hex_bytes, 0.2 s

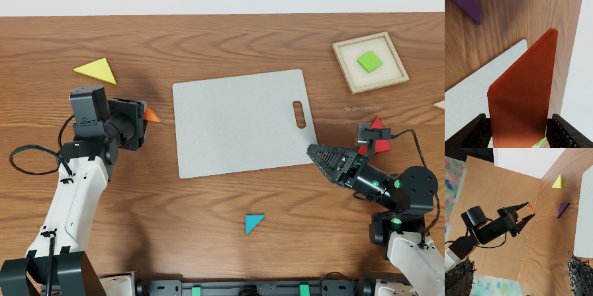R 156 687 240, -85 1 53, 17 95 24, 56. L -203 746 357, 25 70 67, 10 -70 70, 33. Camera 895, -3 94 34, 100 3 0

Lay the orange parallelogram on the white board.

8037F183E83A7468C35AD6E67E779C71D74F867BE2
